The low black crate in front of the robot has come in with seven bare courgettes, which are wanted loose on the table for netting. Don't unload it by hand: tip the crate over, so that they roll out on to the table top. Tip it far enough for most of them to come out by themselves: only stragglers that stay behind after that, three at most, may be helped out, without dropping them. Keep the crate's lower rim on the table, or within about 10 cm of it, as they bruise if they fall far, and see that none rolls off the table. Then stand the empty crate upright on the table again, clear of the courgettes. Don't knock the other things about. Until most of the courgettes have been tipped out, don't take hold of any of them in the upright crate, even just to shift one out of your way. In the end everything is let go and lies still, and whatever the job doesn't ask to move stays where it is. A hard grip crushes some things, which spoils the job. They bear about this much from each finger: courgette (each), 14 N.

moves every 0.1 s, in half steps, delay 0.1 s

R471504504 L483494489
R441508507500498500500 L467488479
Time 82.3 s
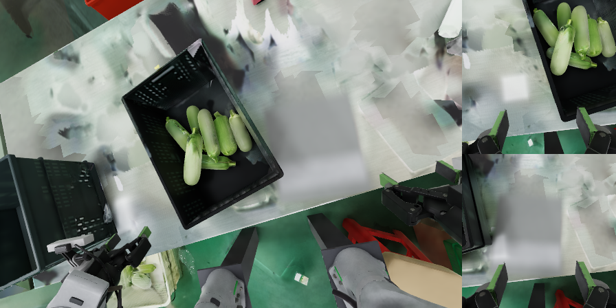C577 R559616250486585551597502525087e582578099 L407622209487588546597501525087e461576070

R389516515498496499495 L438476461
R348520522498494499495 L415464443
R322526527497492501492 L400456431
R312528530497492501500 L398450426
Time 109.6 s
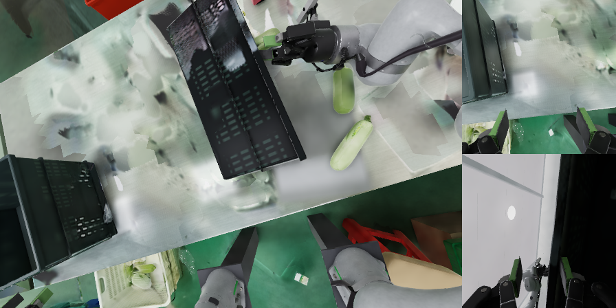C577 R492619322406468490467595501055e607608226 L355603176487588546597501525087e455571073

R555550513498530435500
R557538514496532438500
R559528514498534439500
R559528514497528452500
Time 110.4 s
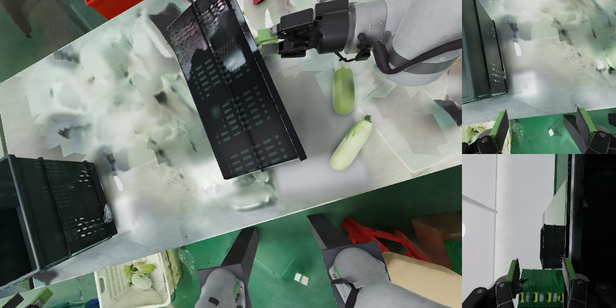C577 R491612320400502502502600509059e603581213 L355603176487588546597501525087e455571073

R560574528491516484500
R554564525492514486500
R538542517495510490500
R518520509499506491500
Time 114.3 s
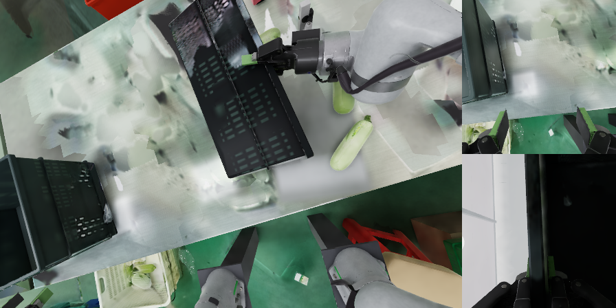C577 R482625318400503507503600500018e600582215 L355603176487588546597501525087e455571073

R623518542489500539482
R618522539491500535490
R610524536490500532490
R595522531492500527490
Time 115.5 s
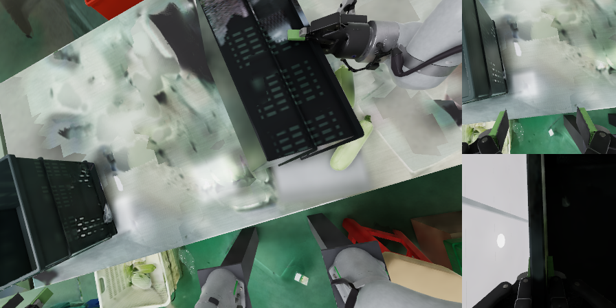C577 R508623329403479509478597492015e611595218 L355603176487588546597501525087e455571073

R501516492500498504485
R492512486501496503486
R487510484502496501487
R485510483502496501487
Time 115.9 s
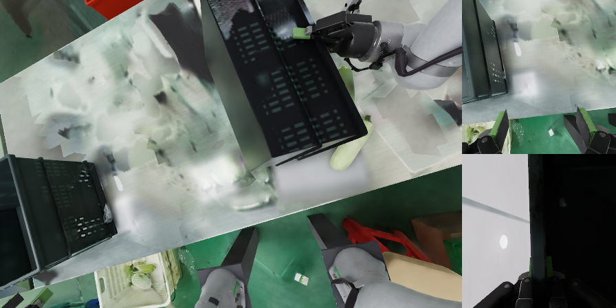C577 R511624330403477510476597492013e613597218 L355603176487588546597501525087e455571073

R483510483
R483510483e497500503
R483510483
R491512486
R496514488501496503490
R528522500497496514490
R560528512493494523490
R592536527487494534490
R612544537484496541490
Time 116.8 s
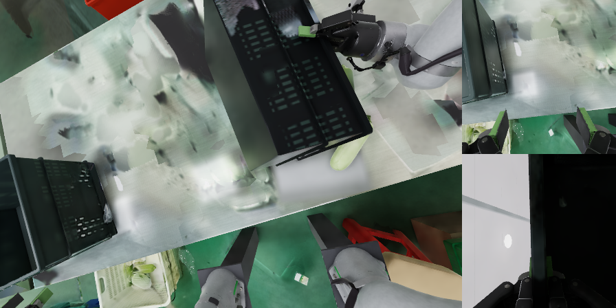C577 R516625332405472510471595490013e614601219 L355603176487588546597501525087e455571073

R617552541483496545490
R614558542483496545490
R603558540484496541490
R591556537487496538490
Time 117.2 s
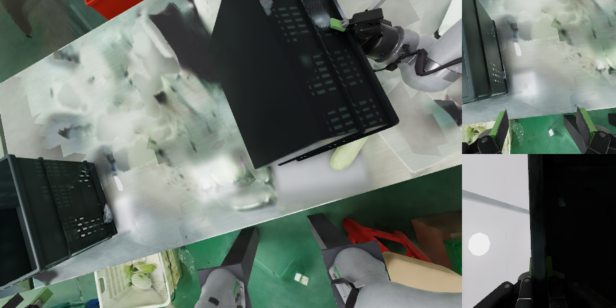C577 R535632338413452514451585482013e618617221 L355603176487588546597501525087e455571073

R561542530492496527490
R537526525495496517490e471550525
R511504517499496508490e472518521
R494486510
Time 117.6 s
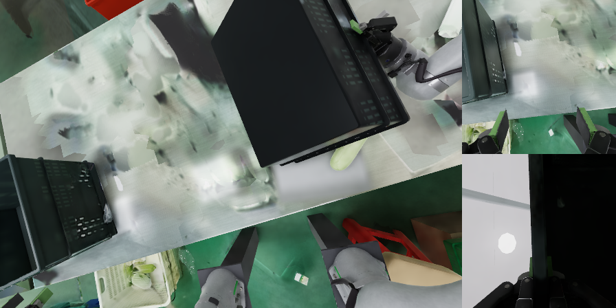C577 R548642342422440518437574476013e618632223 L355603176487588546597501525087e455571073

R486470508503496497490
R488464504504496495490
R494464504503496497490
R497466503
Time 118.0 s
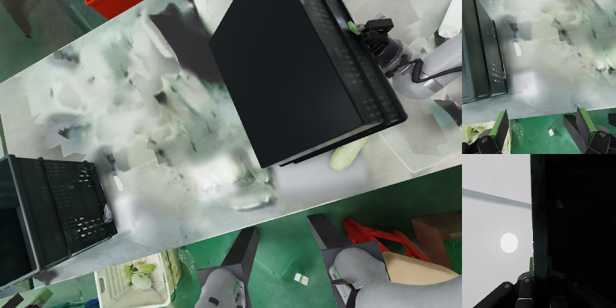C577 R547644343423439517437573475013e616634225 L355603176487588546597501525087e455571073

R501468503
R504472500
R509478499
R513484499
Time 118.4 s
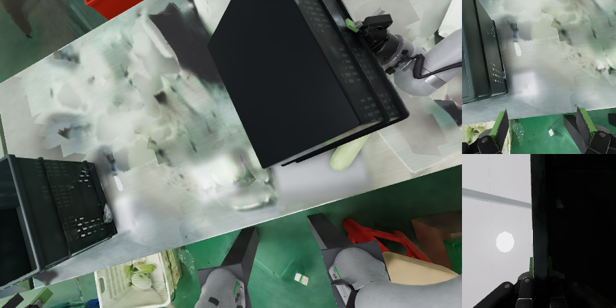C577 R545641343420441515440576475013e615632226 L355603176487588546597501525087e455571073

R515488499
R513492501500502506490
R511496500
R509498499
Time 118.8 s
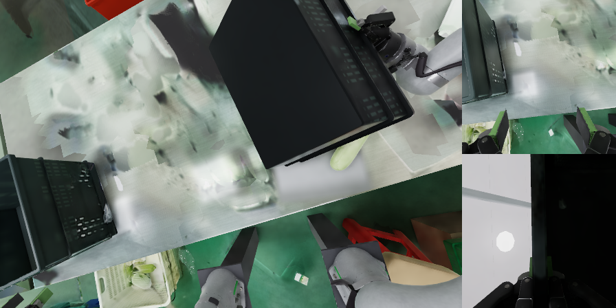C577 R546640343421441515439575475013e615631226 L355603176487588546597501525087e455571073

R509496499
R509496499
R507498498
R506498500
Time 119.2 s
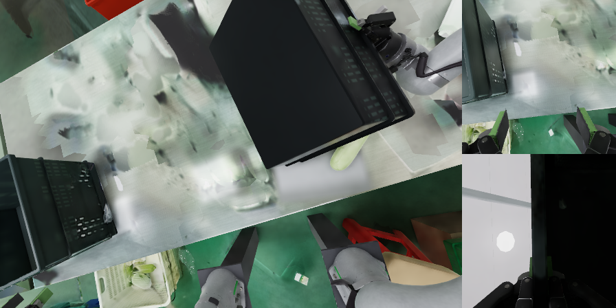C577 R546640343421441515439575475013e615631225 L355603176487588546597501525087e455571073

R503498499
hold
R498496499
R498496499
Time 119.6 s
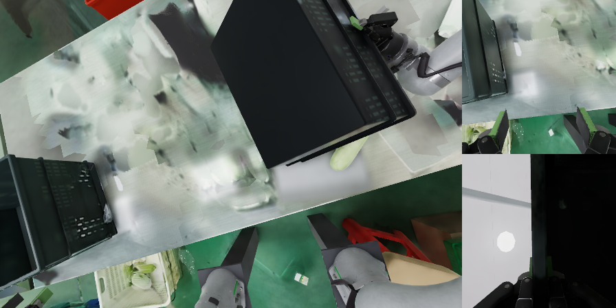C577 R547640343421441515439575475013e615631225 L355603176487588546597501525087e455571073

R496496499
R496496499
R496496499
R496496499
R496496499
R496496499
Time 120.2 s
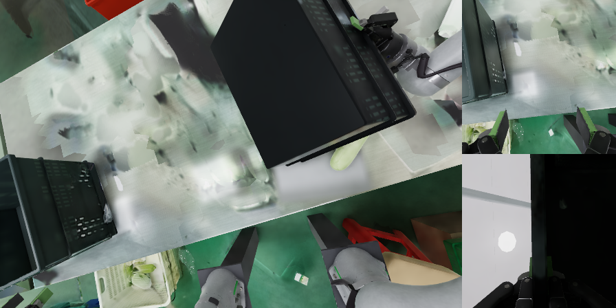C577 R547640343421440515438575475013e615631225 L355603176487588546597501525087e455571073

R502476501
R506456502
R506432502500500506490
R507414503496500509490
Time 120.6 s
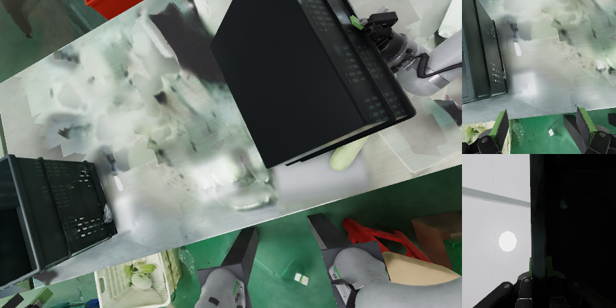C577 R547639343422439515438574476014e616631225 L355603176487588546597501525087e455571073

R488406493495500513490
R469404486492500514490
R427416467491498512490
R388438452494498504490
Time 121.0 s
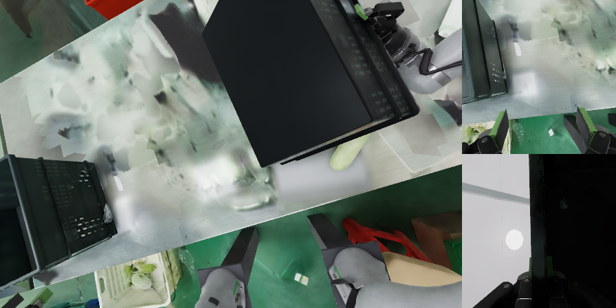C577 R546628343426434516432570476014e618628223 L355603176487588546597501525087e455571073

R341464434496498494490e492408493
R309480422497498486490e480402496
R284480410499498476490
R269474404502498468490
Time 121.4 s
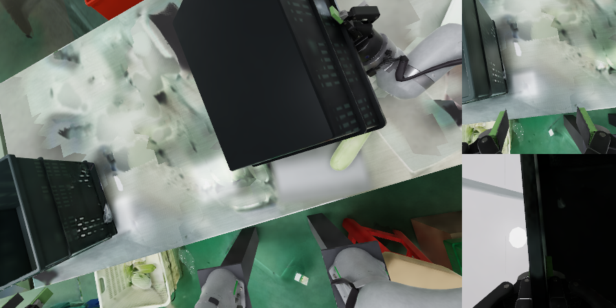C577 R526619335428432516430568477014e618620222 L355603176487588546597501525087e455571073

R262458401506498462490
R262448399511498455490
R287440408516498448490e408334483
R312436420518500443490e396324468
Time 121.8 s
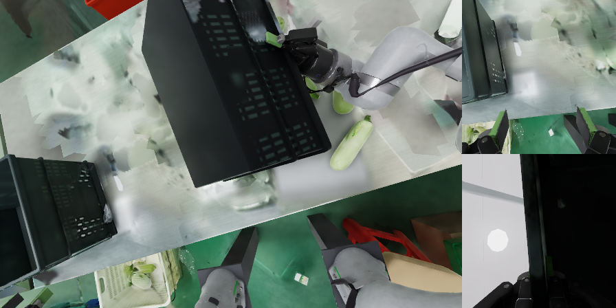C577 R490611320419443514441578479014e612606222 L355603176487588546597501525087e455571073

R333442433522502438490
R346444442525504435490
R354456450527504435490
R360462458528504438490
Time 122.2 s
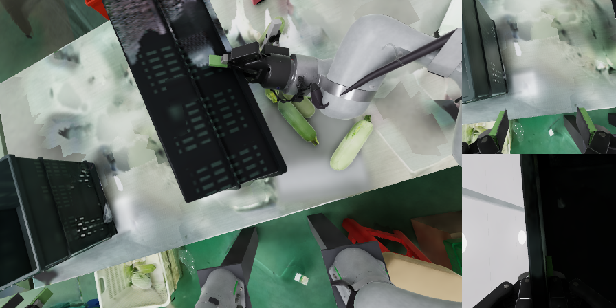C577 R462603306406467508466593486014e599586219 L355603176487588546597501525087e455571073

R365472467527504442490
R370474475526504444490
R377472484528504444490e358420440
R384464496530504445490e358434440
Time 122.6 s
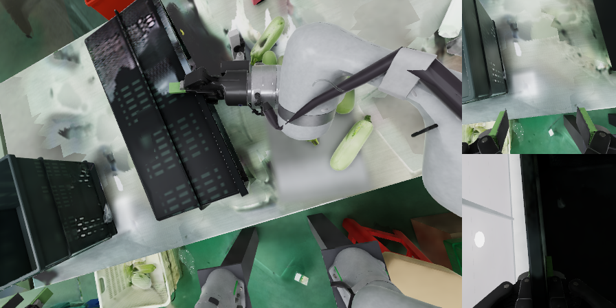C577 R440605294400495505495600495014e583572213 L355603176487588546597501525087e455571073

R391438505533504444490
R395410511536506445490
R396394513538508446490
R398388514539510449490
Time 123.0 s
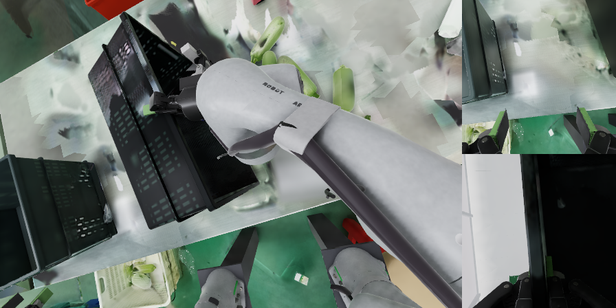C577 R421609285403524502524597504014e565566207 L355603176487588546597501525087e455571073

R401398513541510449490
R405410512542510452490
R412426511546512454490
R417434509545510455490
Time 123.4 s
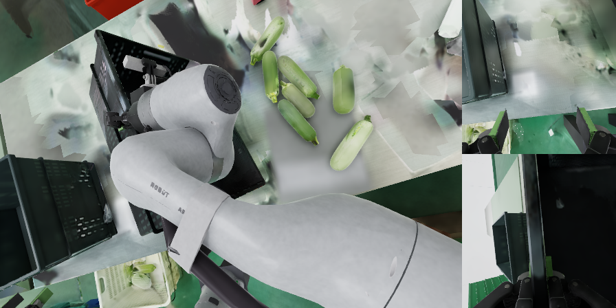C577 R404611277414551503551585515013e549565202 L355603176487588546597501525087e455571073

R425446501547510456490
R426454497547508456490
R428476493547506456490
R427494495547504456490
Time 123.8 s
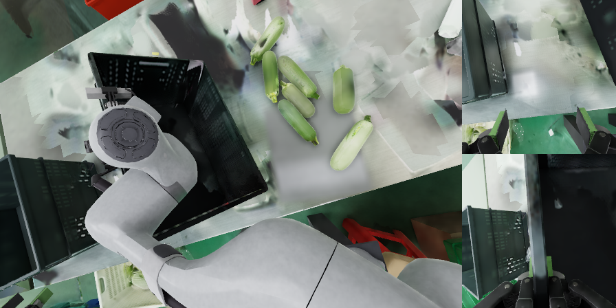C577 R392620266432572510572565524013e536568198 L355603176487588546597501525087e455571073

R432510499546504458490
R438524504546504460490
R448532508545506462490
R455532510546506464490
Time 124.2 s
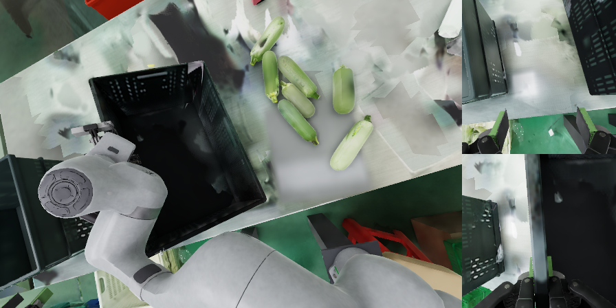C577 R383637254451586516585542533013e523574195 L355603176487588546597501525087e455571073

R462522515545504468490
R468518516543504472490
R470514523542504475490
R470510527540504479490
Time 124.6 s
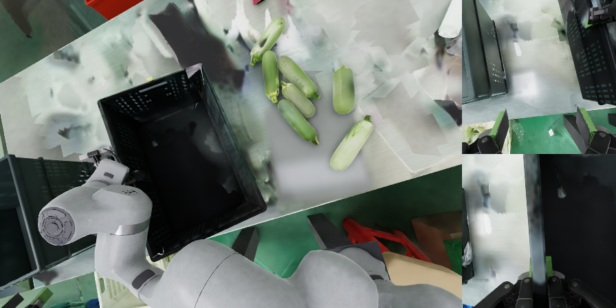C577 R379655244469592523590522537013e512582192 L355603176487588546597501525087e455571073

R468504533539504483490
R465502536537506487490
R464496542535506492490
R462490548534506496490
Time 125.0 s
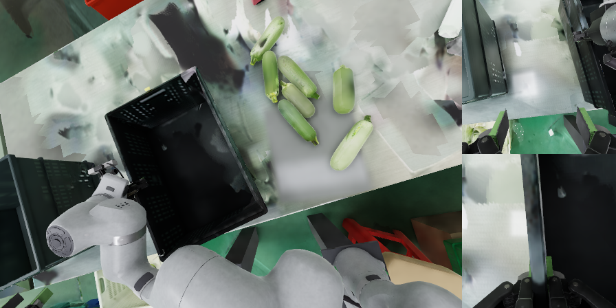C577 R378668239481594528591506540014e504590189 L355603176487588546597501525087e455571073

R462480554530506499490
R460472558530506501490
R460464559529506503490
R460458558528506505490
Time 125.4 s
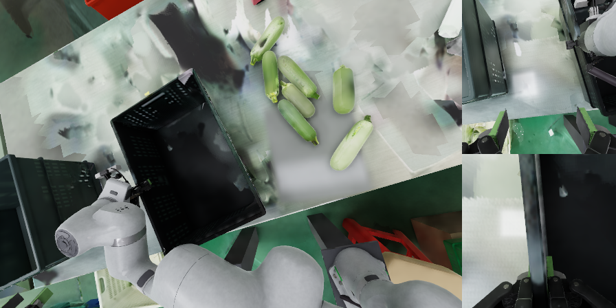C577 R377676237488594531592499540015e500597187 L355603176487588546597501525087e455571073

R461454556529506509490
R462462554529504509490
R464468553528502511490
R464472553526502510490
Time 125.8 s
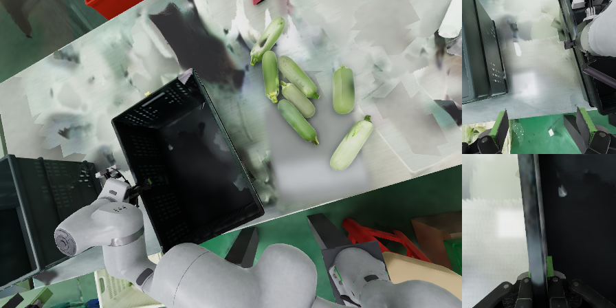C577 R376677238490594532592497539014e498600187 L355603176487588546597501525087e455571073

R464474553526502510490
R464476553526502510490
R464476553526502510540
R464476553526502510540
R464476553526502510540
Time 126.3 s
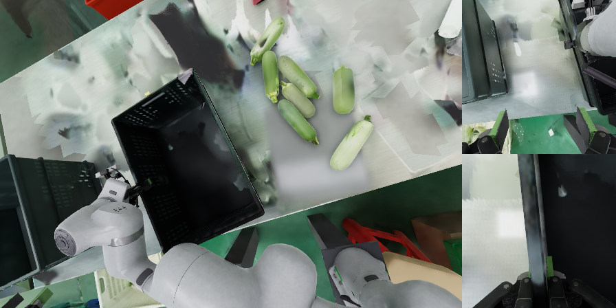C577 R376678238490594532592497538019e498600187 L355603176487588546597501525087e455571073

R464464555529500509535
R500500500500500500522
R500500500500500500509
R502500505
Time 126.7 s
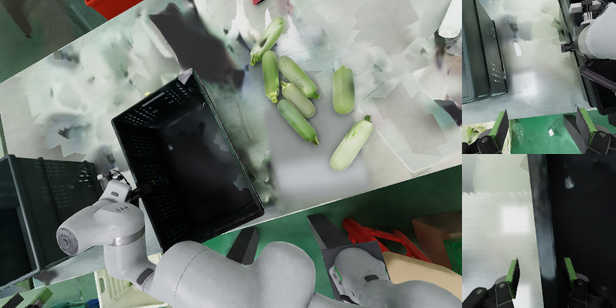C577 R375679234488595528592501538059e498601187 L355603176487588546597501525087e455571073

R502498507
R504496512
R505496515
R505496515
